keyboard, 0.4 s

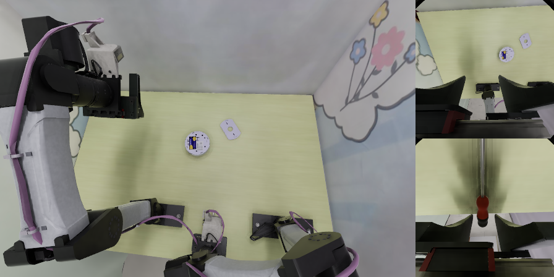R -29 712 -187, 3 100 0, 99 -3 -10, 57. L -241 421 228, 7 89 46, 99 -2 -10, 87. Camera 736, -4 94 33, 100 5 0

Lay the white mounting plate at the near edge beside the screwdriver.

R> d24 r22 w89 i1 q1 l2 z5
